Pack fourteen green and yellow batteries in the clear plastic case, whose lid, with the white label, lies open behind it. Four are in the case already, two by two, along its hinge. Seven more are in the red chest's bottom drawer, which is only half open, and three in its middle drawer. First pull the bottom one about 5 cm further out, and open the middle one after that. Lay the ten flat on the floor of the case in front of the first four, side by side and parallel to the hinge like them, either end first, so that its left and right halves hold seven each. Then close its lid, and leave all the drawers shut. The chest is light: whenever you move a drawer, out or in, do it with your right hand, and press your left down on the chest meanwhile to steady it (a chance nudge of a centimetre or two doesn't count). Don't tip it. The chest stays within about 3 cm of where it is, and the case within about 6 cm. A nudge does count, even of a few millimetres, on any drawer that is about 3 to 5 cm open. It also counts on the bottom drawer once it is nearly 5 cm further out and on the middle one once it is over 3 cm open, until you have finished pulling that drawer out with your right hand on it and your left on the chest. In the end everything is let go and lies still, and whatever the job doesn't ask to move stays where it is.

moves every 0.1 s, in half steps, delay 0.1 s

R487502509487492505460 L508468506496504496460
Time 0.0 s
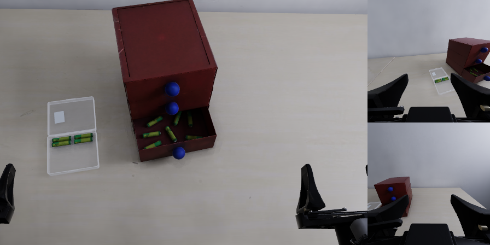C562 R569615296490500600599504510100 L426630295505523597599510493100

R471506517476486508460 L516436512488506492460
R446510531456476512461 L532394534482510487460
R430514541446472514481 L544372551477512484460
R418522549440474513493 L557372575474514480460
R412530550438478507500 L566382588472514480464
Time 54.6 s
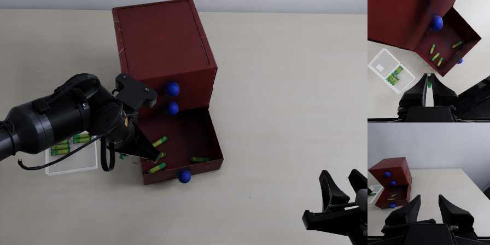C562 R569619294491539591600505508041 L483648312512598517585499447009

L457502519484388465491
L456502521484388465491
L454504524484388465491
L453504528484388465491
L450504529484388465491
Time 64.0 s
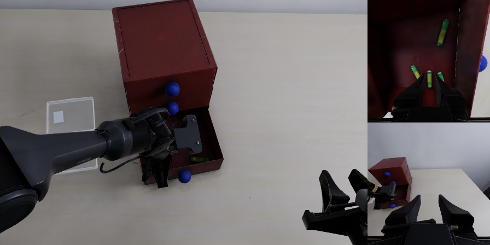C562 R569619294491539591600505508041 L495676317504597522512521403020

hold
hold
hold
hold
L499502502500500500479
L500504500500500500479
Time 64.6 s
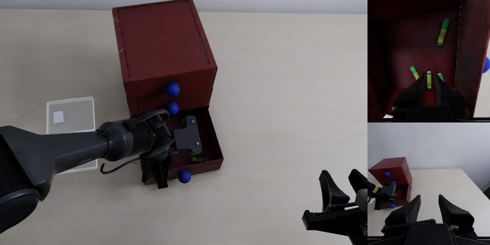C562 R569619294491539591600505508041 L495676317504597522513521403015

L500504500500500500491
L500504500500500500491
L500504500500500500491
hold
L500484496
L501464489
L504436478
L506408470
L506392465
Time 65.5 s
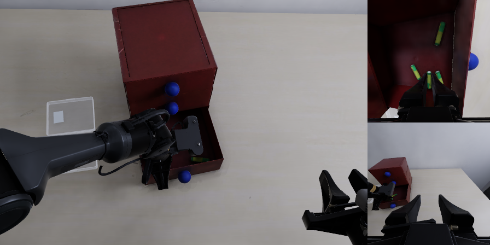C562 R569619294491539591600505508041 L496672315504597522511522403009

L508384466
L486388469
L466392474501498498491
L421434492502498501491
L385474508504500502491
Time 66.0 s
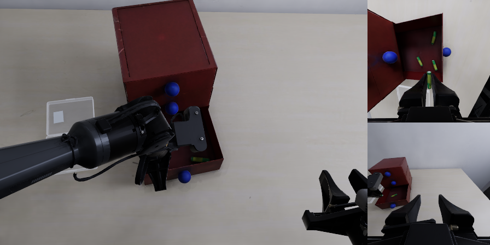C562 R569619294491539591600505508041 L493652309504597524511523403009

L363520528503500504491
L370540542504502502491
L379552550507504499491
L386556550507504499491
L401554542508502497491
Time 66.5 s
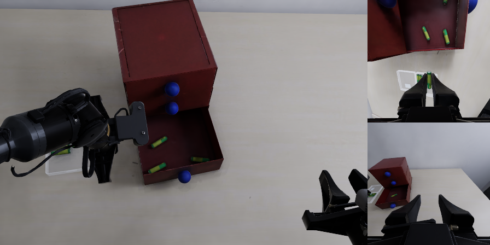C562 R569619294491539591600505508041 L466659315501597524511524403009

L414550533507502499491
L445538520
L471528510
L486520506
L490518506
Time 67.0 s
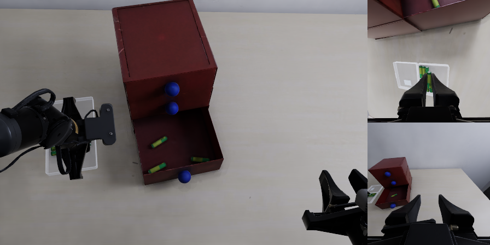C562 R569619294491539591600505508041 L453668319502596527510527404009

L490512506
L491506504
L494502504
L495500502
L495500502
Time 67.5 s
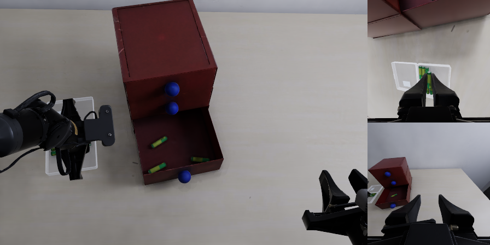C562 R569619294491539591600505508041 L453670320502596527510527404009

L495500502
L495500502
L495500502
L495500502
L496500500
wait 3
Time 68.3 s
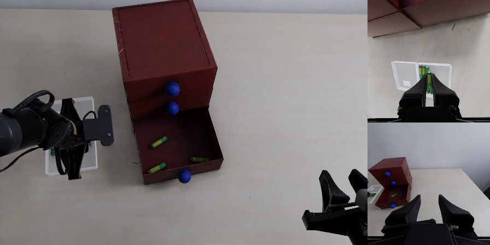C562 R569619294491539591600505508041 L452670320502596527510527404009

hold
L501512503
L504522506
L504526506
L503524504
L502520501
L502516501
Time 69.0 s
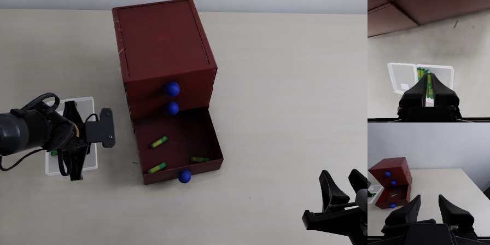C562 R569619294491539591600505508041 L452674320502596527509527404009

L502510501
L502504501
hold
hold
hold
L502502501501498498514
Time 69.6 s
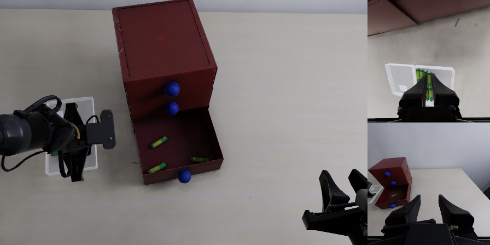C562 R569619294491539591600505508041 L452675320502596527509527404009

L502502501501498498507
hold
hold
hold
hold
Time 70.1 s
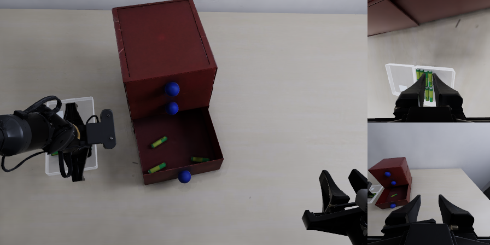C562 R569619294491539591600505508041 L452676321502596528510527404016

hold
L499500502
L500500504
L499502506
L498500508
L500498509
L501498507
L521482502512506495500
L542466496523510489500
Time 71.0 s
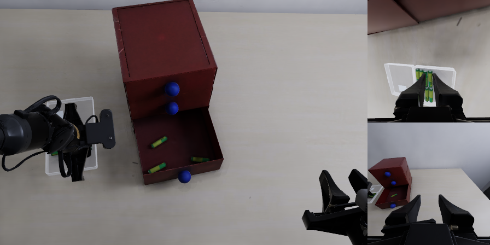C562 R569619294491539591600505508041 L452676321502596528510527404016

L580440484520504483500
L611416475512498479500
L626408458496492476500
L630408441486490475500
L634416433476496477500
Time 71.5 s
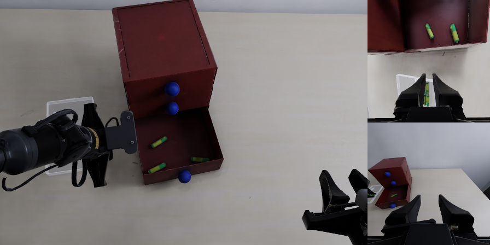C562 R569619294491539591600505508041 L469665316512593535512533406016

L639422431472500480500
L647444457475508488500
L652468482478512496500
L642512510481516502500
L632542527484520505500
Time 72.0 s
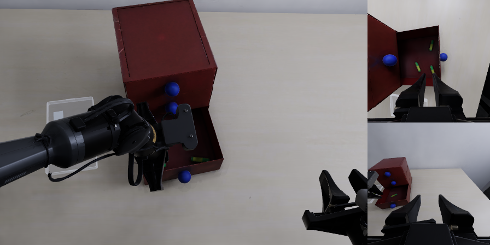C562 R569619294491539591600505508041 L499654310522595520512518402016

L600560527479532496500
L576566518471540486500
L547546503470540480500
L530526502473534478500
L521510499484522483500
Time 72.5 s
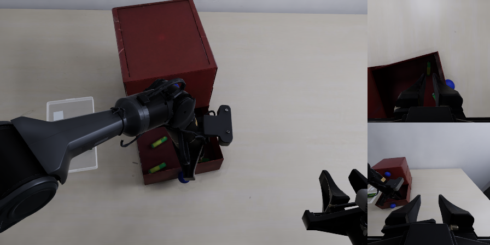C562 R569619294491539591600505508041 L515667315528596499491501400016

L521504499492512489500
L515498496496506494500
L511492496
L509490496
L509488496
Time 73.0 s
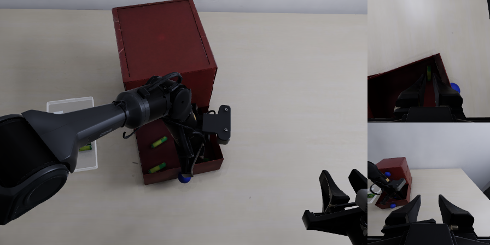C562 R569619294491539591600505508041 L517670316532594493485497401016

L509488496
L509490496
L509490496
L509488496
L509488496
L509488496
L509488496
L508488497
L506490496
L506492496
L504492496
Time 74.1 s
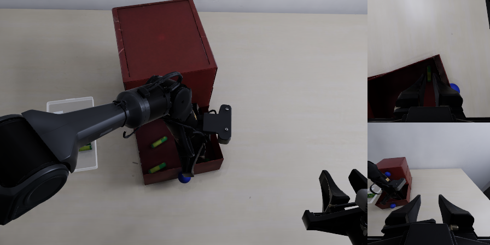C562 R569619294491539591600505508041 L517669316533594492485497401016

L504492496
L504492496
L504492496
L504492496
L504492496
L504492496
L504494497
L503494499
L503496499
L502496501
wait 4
L499512502500500500507
L496526503500500500507
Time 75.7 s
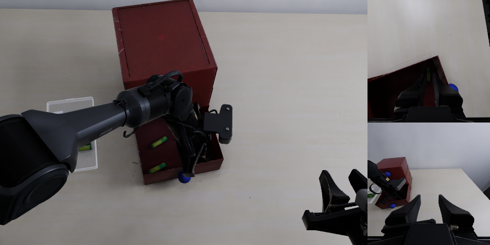C562 R569619294491539591600505508041 L518669315534594491484497401018

L497532501
L496538503
L496534503
L496530503
L496520503
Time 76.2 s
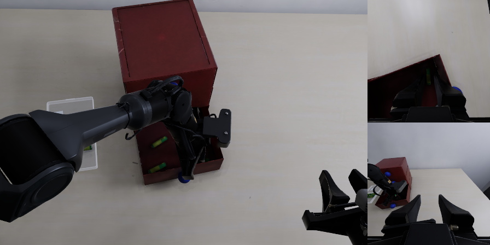C562 R569619294491539591600505508041 L518673315534594491483496401022

L496514503
L496510503
L496510503
L496510503
L496510503
L496510503
L497508501
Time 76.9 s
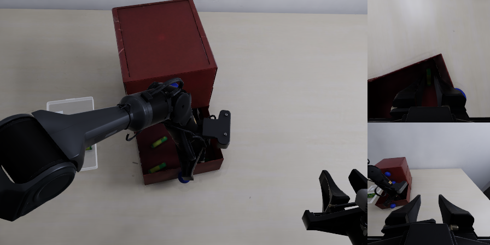C562 R569619294491539591600505508041 L518675315534594491483496401022

L496506500
hold
hold
hold
hold
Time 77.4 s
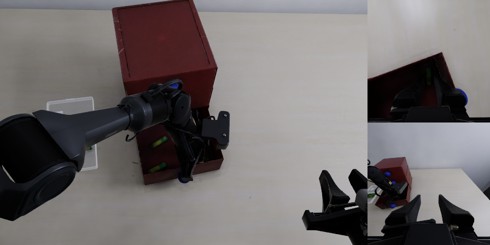C562 R569619294491539591600505508041 L518675315534594491484496401022

hold
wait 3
L500500500500500500477
L502502501500500500477
L502502501500500500491
L500502500500500500491
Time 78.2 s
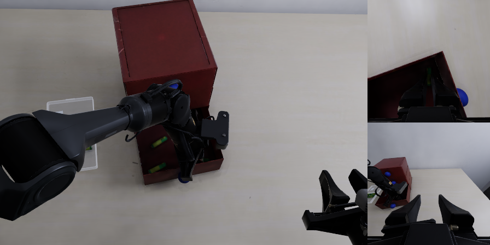C562 R569619294491539591600505508041 L517676315534594491484496401009

L502502501500500500491
hold
L495480497504498502491
L490456497505496503491
L488420492512494508491
L491390487514494512491
L490374475514496516491
L492370467513498520491
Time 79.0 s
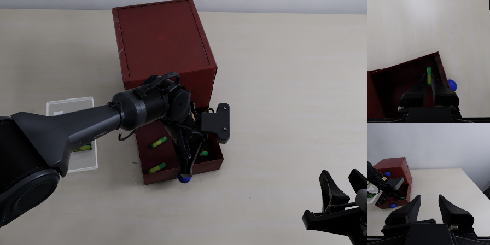C562 R569619294491539591600505508041 L516664315530595498489501401009

L455398464517492515491
L419428464520486510491
L393474473520486496491
L386502486516488486491
L385516508519490485491
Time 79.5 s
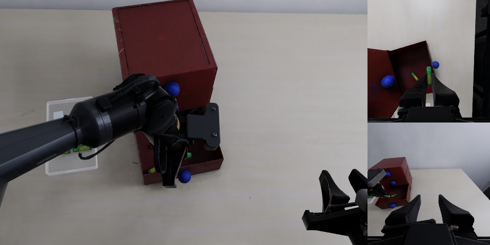C562 R569619294491539591600505508041 L502650307524597508495510401009

L388518523521492490491
L395522535519494494491
L398528543517494497491
L399536546513496500491
L402542545512498499491
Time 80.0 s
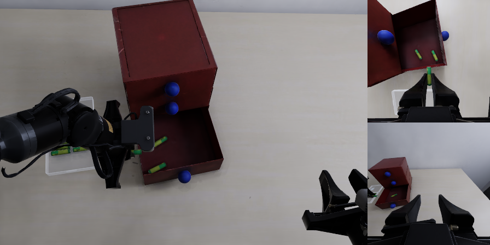C562 R569619294491539591600505508041 L478657311527595519501519402009

L403546539511498501491
L401550533512500504491
L411552523510496507491
L418554513509492509491
L445548504504486509491
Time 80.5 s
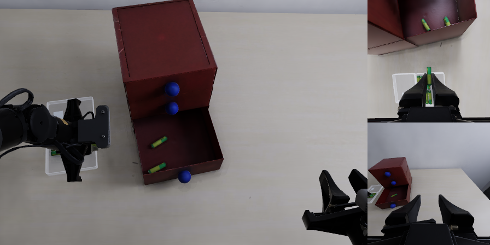C562 R569619294491539591600505508041 L457668318524594526504526403009

L465542498503484508491
L483532498502488505491
L490526497
L496516498
L499508497
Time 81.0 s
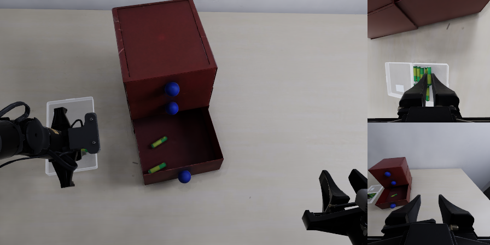C562 R569619294491539591600505508041 L451675318518594529511528405009

L502504496
L502504496
L504504497
L503502499
L503504499
L504504497
L503502499
hold
L504502497
L504502497
L504502497
L504502497498502499514
L504502497498502499507
L504502497
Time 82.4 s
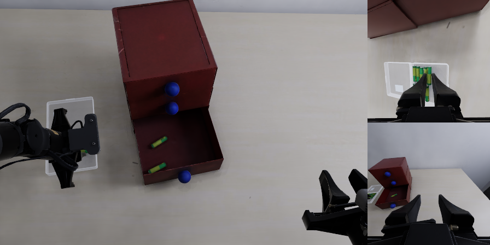C562 R569619294491539591600505508041 L451675318518594530511528405015

L504504497
L502504496
L502502496
L502502496
L501504498
